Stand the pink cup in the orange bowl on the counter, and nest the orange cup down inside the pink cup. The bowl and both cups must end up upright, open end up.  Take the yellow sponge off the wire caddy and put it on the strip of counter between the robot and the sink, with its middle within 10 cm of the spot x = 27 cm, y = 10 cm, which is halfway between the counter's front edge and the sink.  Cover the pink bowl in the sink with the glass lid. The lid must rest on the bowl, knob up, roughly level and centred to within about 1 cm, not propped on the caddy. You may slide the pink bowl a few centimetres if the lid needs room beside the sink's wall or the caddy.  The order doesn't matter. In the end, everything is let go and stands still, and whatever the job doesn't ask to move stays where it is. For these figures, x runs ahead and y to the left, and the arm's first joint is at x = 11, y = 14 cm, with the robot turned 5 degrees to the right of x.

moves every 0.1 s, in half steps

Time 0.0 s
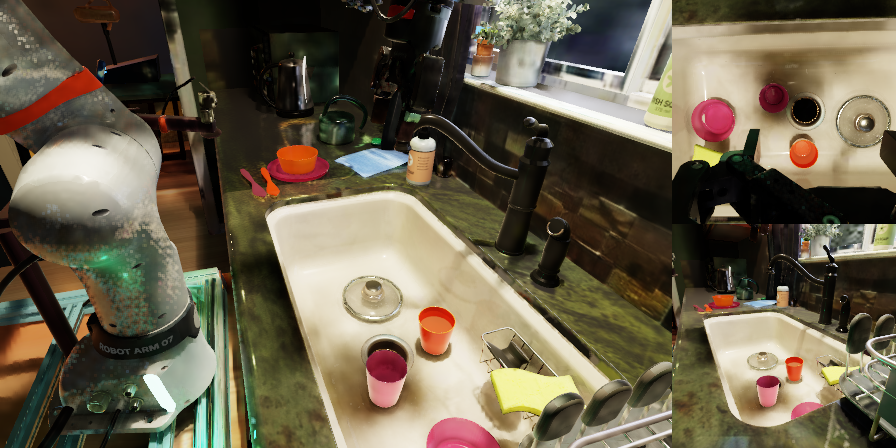C532 R513545379481598490474505597088e416463343

R503524497500504500500
R509546495500508500500
R514574491499512498500
R519590487499518498500
R518596485499520498500
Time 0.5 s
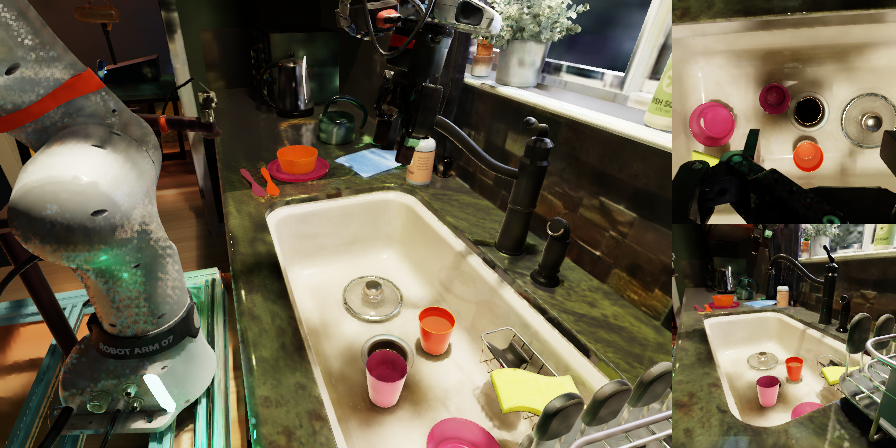C532 R514553379481598491477505597088e417462343

R520598484499520498500
R518598485501520497500
R518598485501520497500
R513570489501516497500
R513570489501518497500
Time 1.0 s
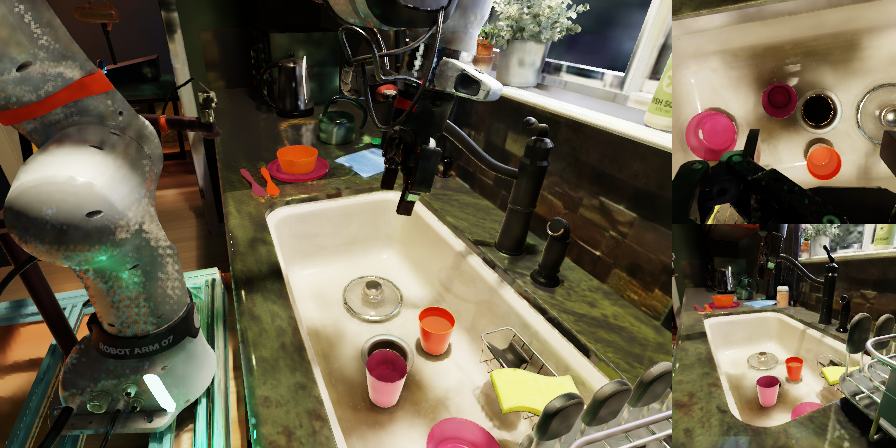C532 R517572376480598492487505599088e425462345

R516574490501518497500
R517586488501520497500
R512568492501516497500
R511574490500518500500
R511576490501518497500
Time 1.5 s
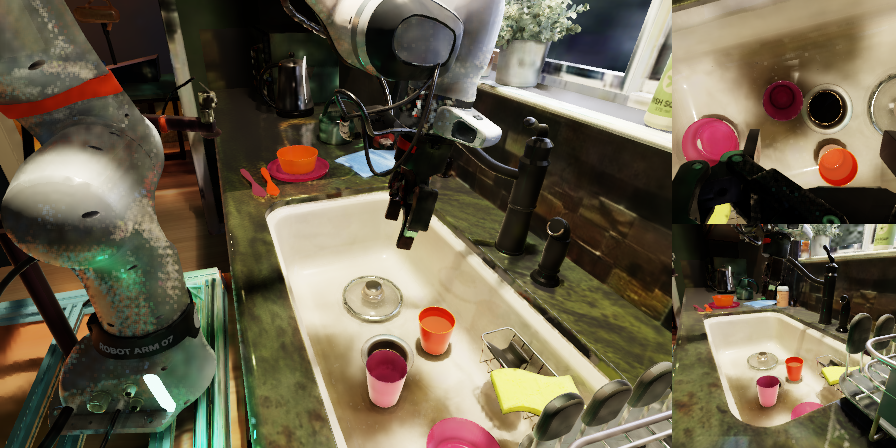C532 R518584374480598493495506600088e431461347

R514588486501520497500
R511570490501516497500
R509574488499518498500
R509578488499520498500
R510588486501522497500
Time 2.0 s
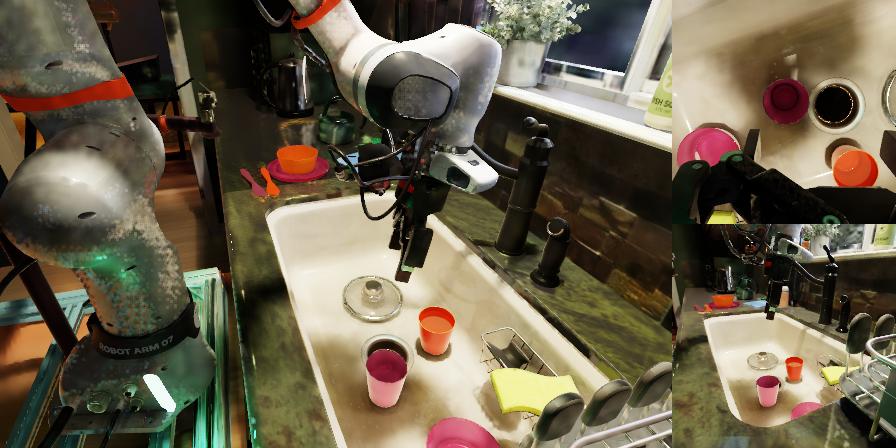C532 R520599372480598495504506600088e441462349

R508568487501516497500
R507574485499516498500
R507578485499518498500
R507588483499520498500
R505570485499516498500
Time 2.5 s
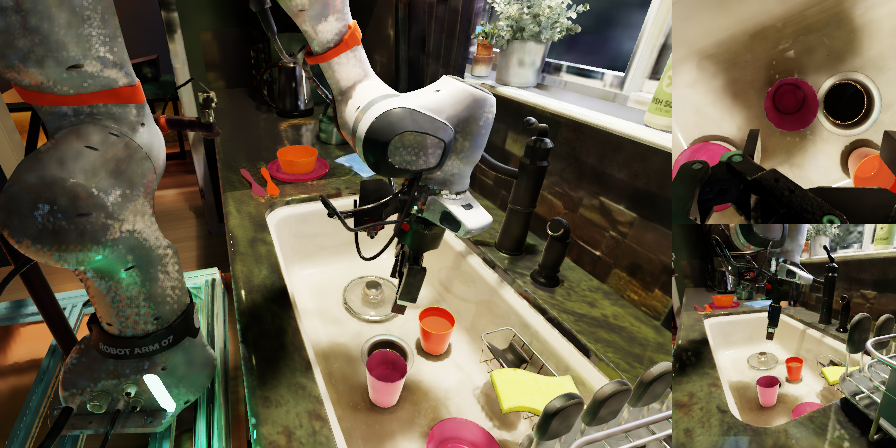C532 R520614369481598497513506599088e452464351

R505576483499518498500
R507580483499520498500
R505584483499520496500
R504570486499516498500
R504564486499514498500
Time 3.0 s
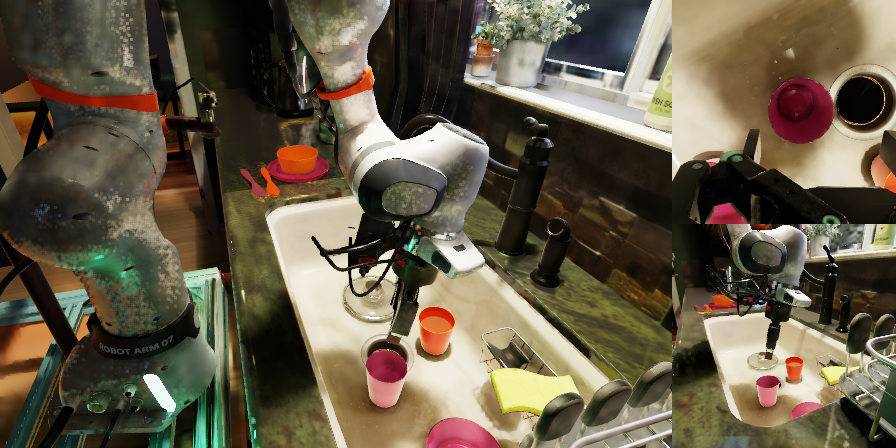C532 R520627367481598498521506598088e464469352

R506554487499514498500
R509548488499514498500
R509542490499514498500
R510536492501512497500
R511524496501510497500
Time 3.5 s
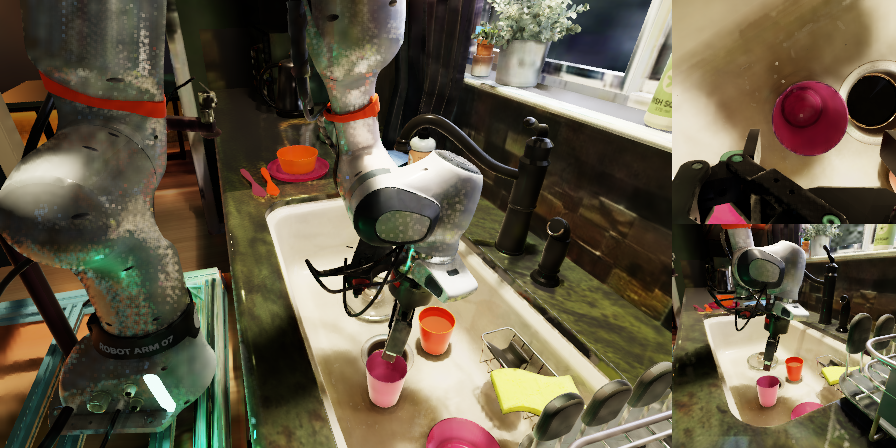C532 R519635365481598499526506596088e471472353

R511520496499508498500
R511518496499508498500
R513520495499508498500
R513522495499508498500
R513522495499508498500
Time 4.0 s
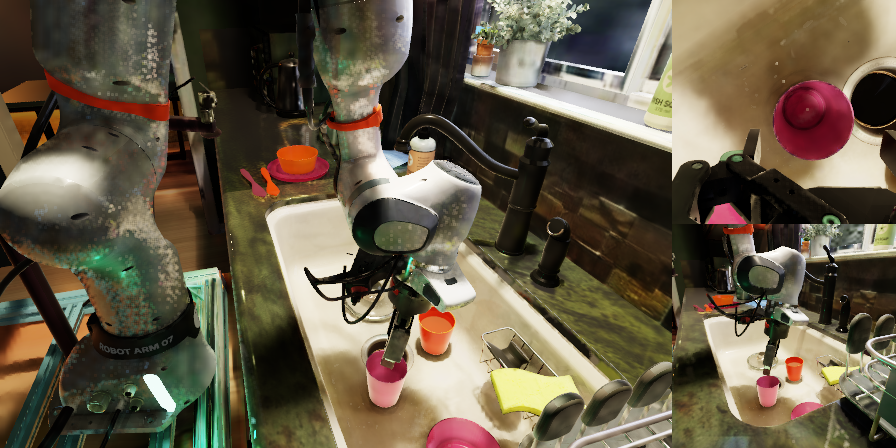C532 R519639364481598499528506596088e474474353

R511516496499506498500
R511512496501506497500
R512506498
R512502498
R510502499
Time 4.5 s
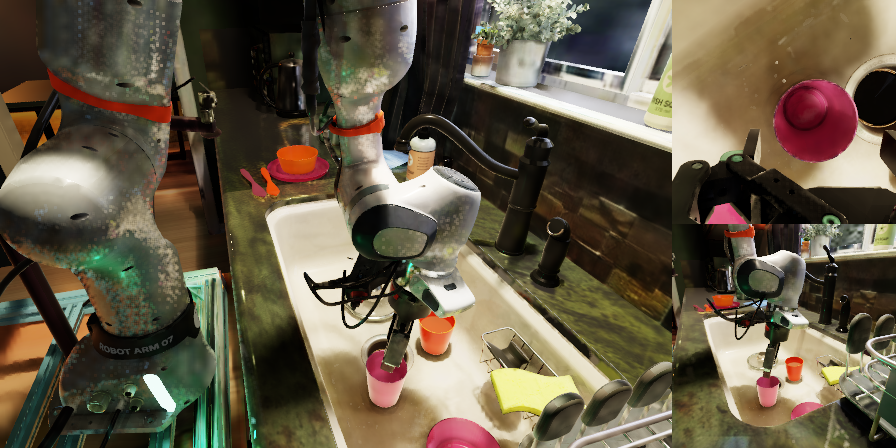C532 R519640364482598499530506595088e476475353

R510500499
R508502499
R504502501
hold
hold
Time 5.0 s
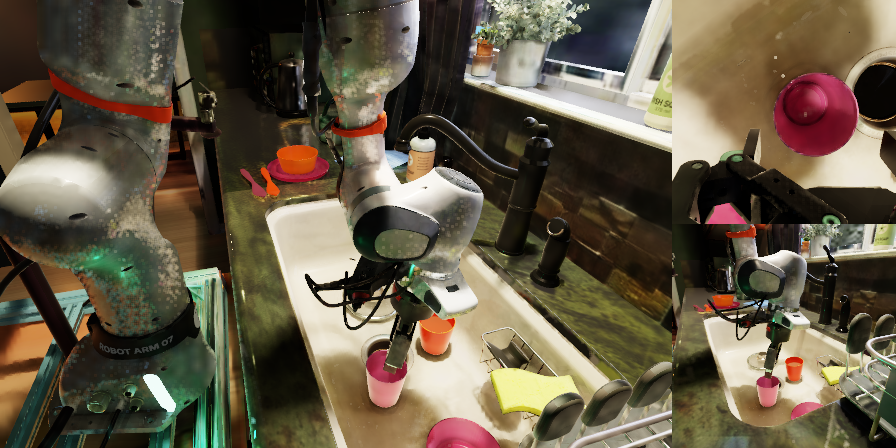C532 R521640364483598500531506595088e477476353

hold
hold
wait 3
R498510501
R496522501
R495532504
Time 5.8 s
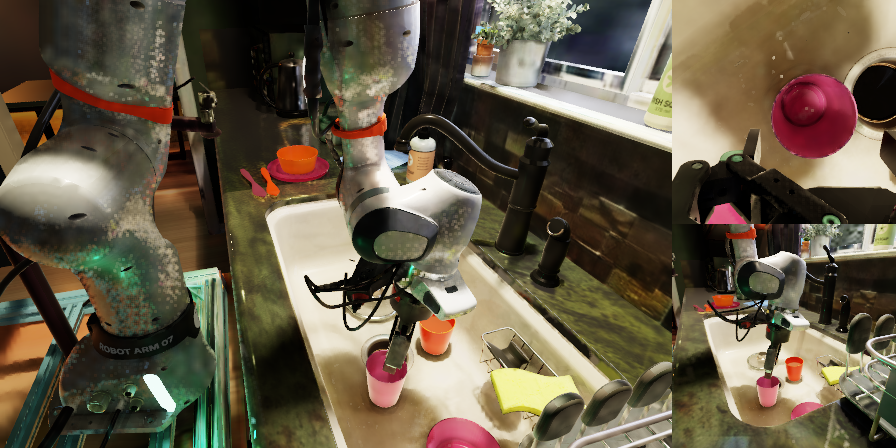C532 R520642364483599500531505595088e478477353

R493540505499498503500
R495544504
R497542503
R499532503
R498528501
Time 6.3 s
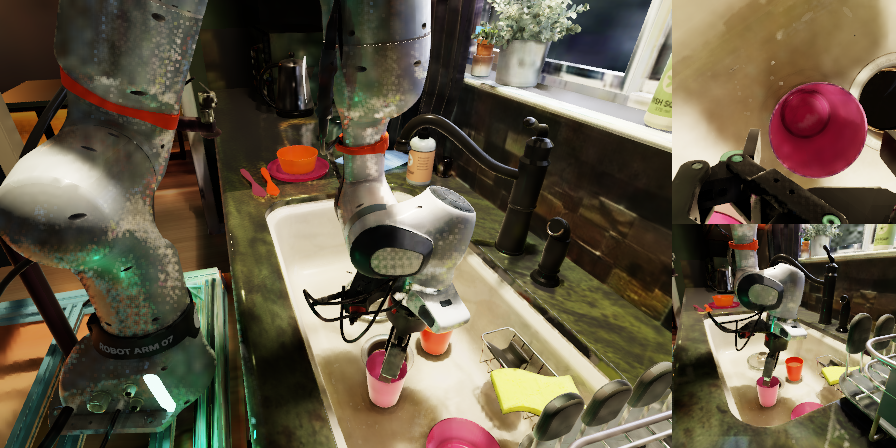C532 R519648364482598500531506595088e483481354

R498524501
R498522501
R498518501
R499518503
R499518503
